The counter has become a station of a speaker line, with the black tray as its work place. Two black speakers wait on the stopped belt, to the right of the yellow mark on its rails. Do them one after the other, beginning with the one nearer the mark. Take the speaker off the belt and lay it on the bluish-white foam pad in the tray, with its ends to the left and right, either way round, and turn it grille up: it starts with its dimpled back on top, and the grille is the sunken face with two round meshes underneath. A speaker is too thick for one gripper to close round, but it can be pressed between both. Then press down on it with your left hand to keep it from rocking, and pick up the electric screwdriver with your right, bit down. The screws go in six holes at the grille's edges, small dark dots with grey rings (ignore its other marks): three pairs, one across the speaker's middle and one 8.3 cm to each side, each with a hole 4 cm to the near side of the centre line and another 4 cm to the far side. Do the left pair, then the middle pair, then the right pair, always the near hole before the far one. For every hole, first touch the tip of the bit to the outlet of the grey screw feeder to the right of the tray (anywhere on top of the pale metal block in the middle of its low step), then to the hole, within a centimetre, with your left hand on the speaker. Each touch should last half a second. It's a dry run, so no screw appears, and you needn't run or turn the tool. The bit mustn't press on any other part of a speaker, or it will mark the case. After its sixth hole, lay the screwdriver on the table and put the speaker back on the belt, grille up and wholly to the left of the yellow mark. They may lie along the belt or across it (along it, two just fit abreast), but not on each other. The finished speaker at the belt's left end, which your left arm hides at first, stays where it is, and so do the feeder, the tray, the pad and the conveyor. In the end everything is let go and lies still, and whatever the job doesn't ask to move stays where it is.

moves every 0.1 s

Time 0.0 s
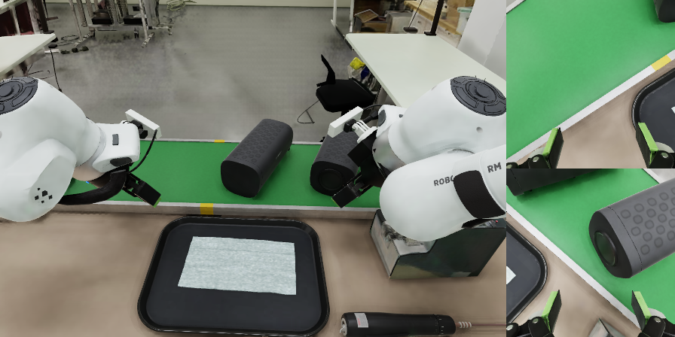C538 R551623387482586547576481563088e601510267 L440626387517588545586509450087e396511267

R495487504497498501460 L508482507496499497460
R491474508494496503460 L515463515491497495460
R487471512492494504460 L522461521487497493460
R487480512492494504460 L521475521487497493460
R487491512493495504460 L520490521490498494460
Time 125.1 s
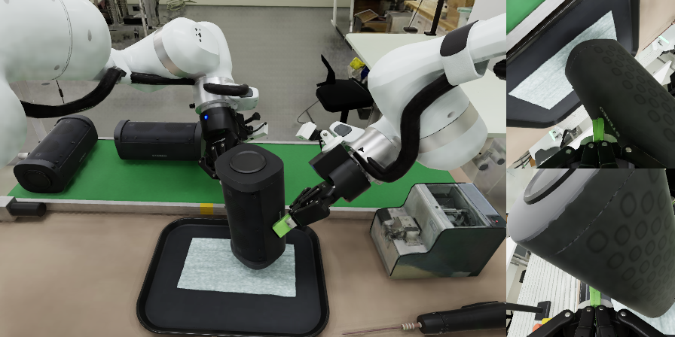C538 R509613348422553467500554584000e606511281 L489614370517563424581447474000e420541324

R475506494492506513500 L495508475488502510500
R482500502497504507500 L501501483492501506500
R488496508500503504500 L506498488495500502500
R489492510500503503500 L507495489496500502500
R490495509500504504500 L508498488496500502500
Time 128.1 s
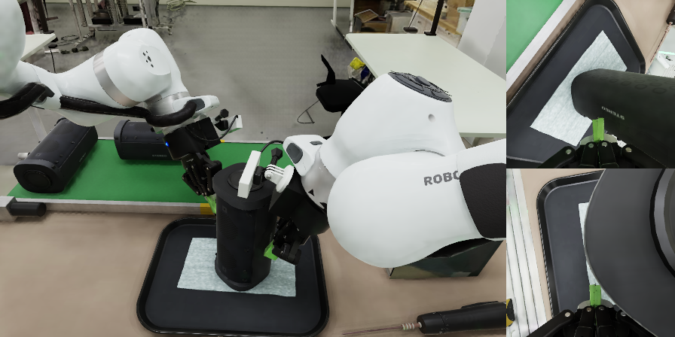C538 R507619342461591510520498598000e610510264 L484620368542578453557437447000e409520300

R502499501
L500501502
L500501502
hold
hold
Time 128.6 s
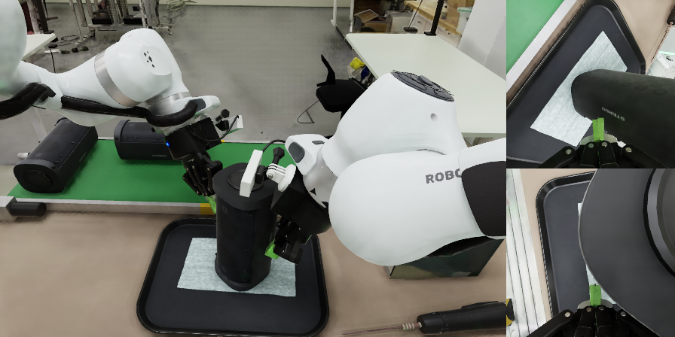C538 R507619342460591510520498598000e610510264 L484620369542578453557437447000e409520300

hold
hold
R502499499504500497500 L500500501503500497500
R503499499507500493500 L500500501505500494500
R504498498511501489500 L499500499509499491500
R504498499514501487500 L498499498511498490500
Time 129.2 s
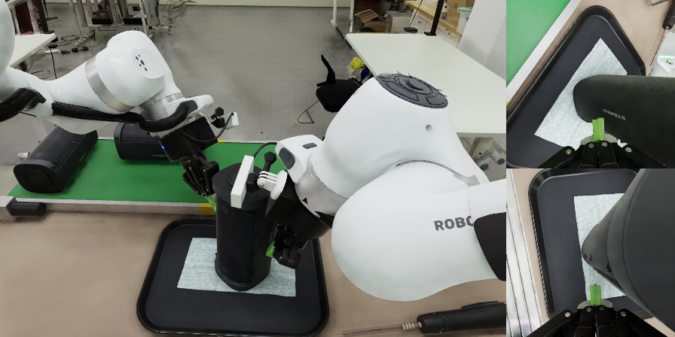C538 R508619341470593520518485597000e608511259 L484620370549578460552437442000e408518296

R504498500515501486500 L499499499512498489500
R504499500515502486500 L499500498512499489500
R503498502514502486500 L499501499512499489500
R502497502515501486500 L499501498512498489500
R501497501515501487500 L499500498511498488500
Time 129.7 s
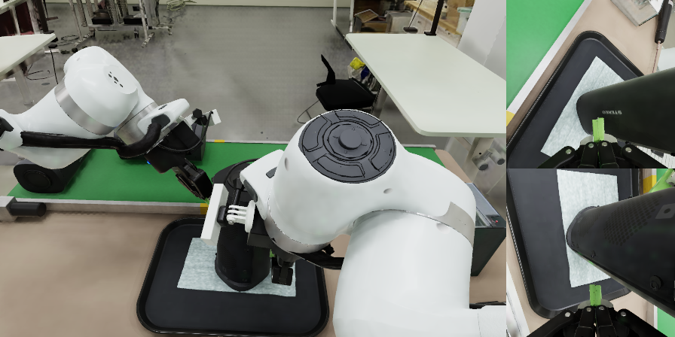C538 R509618341492591541513460591000e602511251 L484620370563574476542442431000e405514287

R501498501515501487500 L499500499511499489500
R501499502514501487500 L500500499512499489500
R499498503514501487500 L501499499512498489500
R498500503514500487500 L500500498512498489500
R497500502515500487500 L500500498512499489500
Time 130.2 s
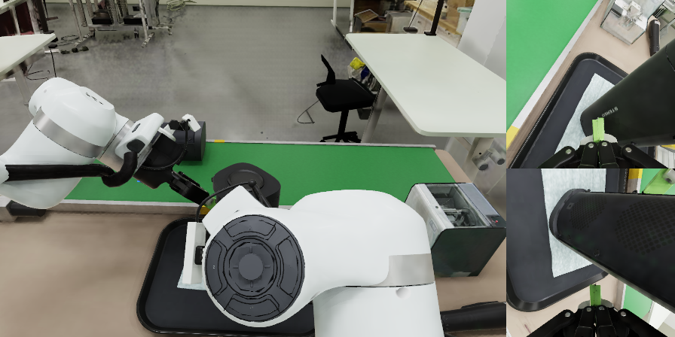C538 R511618341515574565498434575000e593513248 L484619370578562493532451419000e403512280

R497500503515501488500 L500499499512499489500
R496500503514501488500 L500500498512498489500
R496501503514500488500 L500499498512498489500
R496501503514500487500 L500499497512498489500
R495502503514500487500e480501575 L501499498511499489500
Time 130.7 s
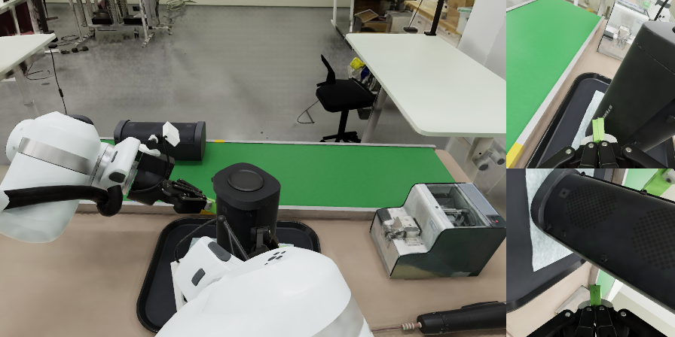C538 R511617342531549581480420556000e582514261 L485619369589545506525464410000e402512279

R494502504514501488500e480510606 L500499498511499489500
R494504505514500488500 L501499498512499489500
R494502505514500489500 L500500498512498489500
R493500501513499490500 L501500498510498490500
R493501500510499492500 L500500499508499492500
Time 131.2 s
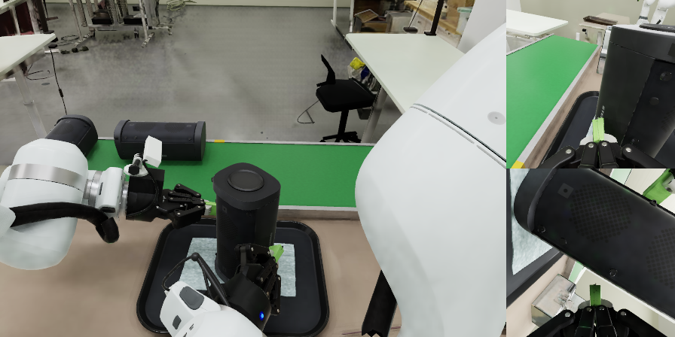C538 R510618344539523589464415538000e570522296 L485618368595528514521476405000e402512281

R494503504505500496500 L501500499504499496500
R495502505 L501500498
R494501503 L502500497
R494500502 L503500496
R495501503 L502500496
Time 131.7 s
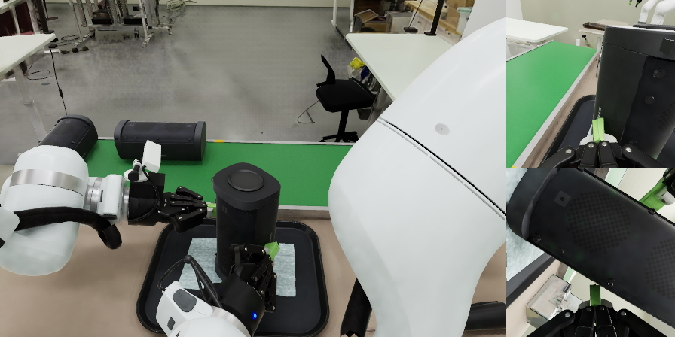C538 R508619345540518590461415535000e566526299 L487618367596524515521478405000e402513282

R494502503 L502500496
R494502503 L502500497
R493502504 L503500496
R492502504 L504500495
R492503505 L505500493
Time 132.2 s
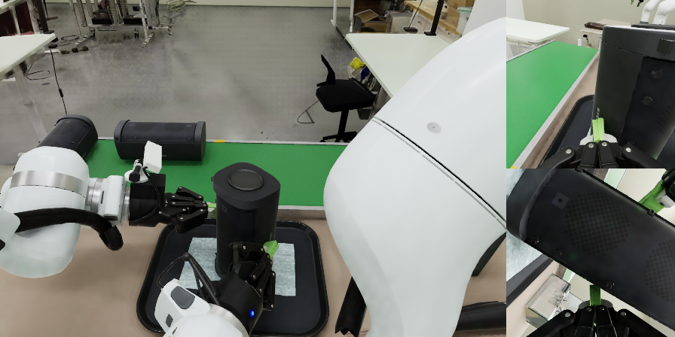C538 R508618346541518589461415535000e566526299 L487618367596524517522479405000e402512281

R491500505 L505497493
R491497506 L506494492
R490487505497500504500 L507484493497504502500
R489477503494502507500 L508475493494507505500
R487476502491505511500 L509475494491510509500
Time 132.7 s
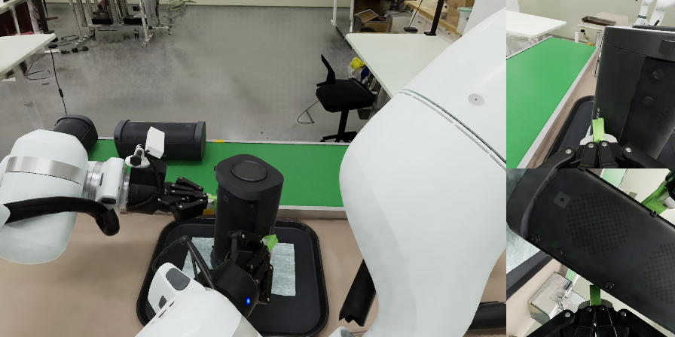C538 R507615346544523587466415540000e569524297 L487614368595529513521477405000e401512277

R487484502490507512500 L509484493489511511500
R488494503490508513500 L509494493488512512500
R488495504491507514500 L510495494489512511500
R488496504492507515500 L510497493489512512500
R488497504492507515500 L510498492489512512500
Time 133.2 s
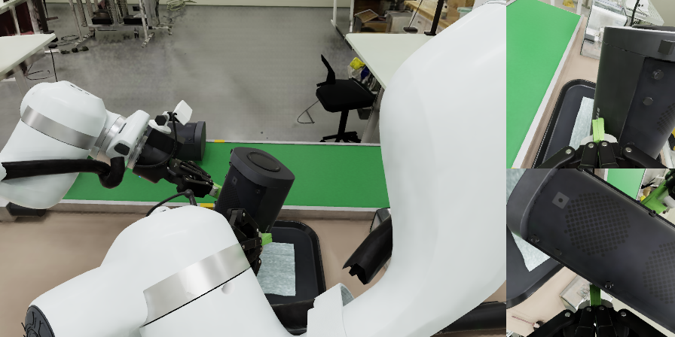C538 R504611343549551571496420560000e576519292 L488610369585552489511462408000e402512280

R488498505493507515500e508494490 L509499493490512513500
R488499506493507515500e509493487 L509500492490512512500
R488499506494507515500 L509501492490511513500
R488500507495508516500 L508502492490511514500
R489502508496508517500 L508503492491511514500
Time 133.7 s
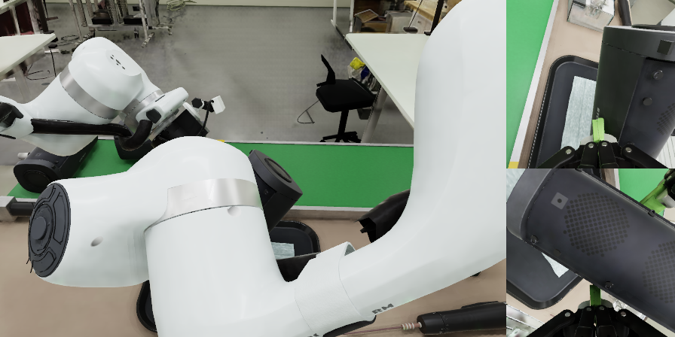C538 R501613342544572553527433569000e580516287 L489613370565568468507452413000e406516291

R490502507496507516500 L509503491491512514500
R490502508497507516500 L508504491492511514500
R490503509497507517500 L508504491493511515500
R490504510498508517500 L508506491493510515500
R492504509499508517500 L508506490493511516500
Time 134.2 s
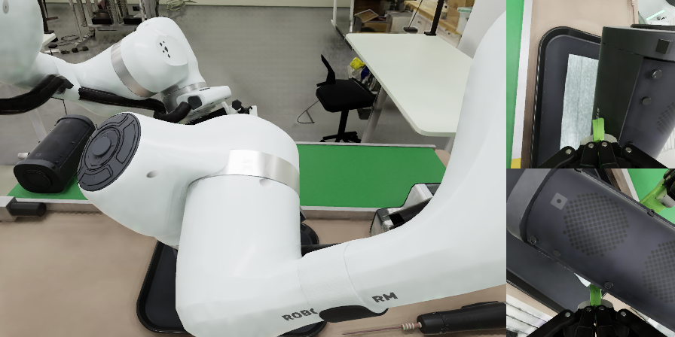C538 R497617341529587540556451567000e582513274 L491617370537579452507446416000e412522303

R491505509500508517500 L507507490493511516500
R492505512500508517500 L507507492494510516500
R492506511500507517500 L506508491495510516500
R492506511500508517500 L506509490495510516500
R493510512502508518500 L506511490496510516500
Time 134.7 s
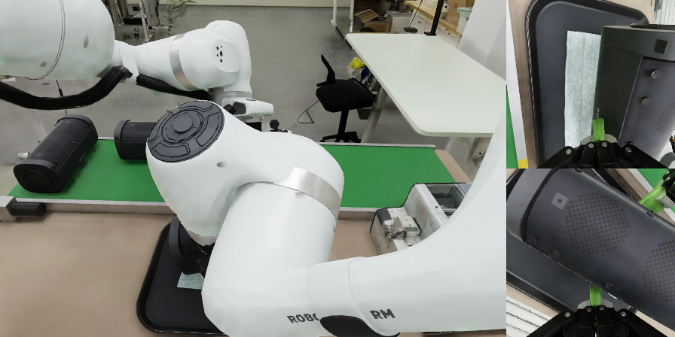C538 R494623340509594532577473557000e582513264 L492624371504583444509444417000e423534315

R493513511503509517500 L506515489496509516500
R495515512503508516500 L506516490497508515500
R496513513503507515500 L505514490497508514500
R496505513503505511500 L503506490497505510500
R498499513503503506500 L502501490497503506500
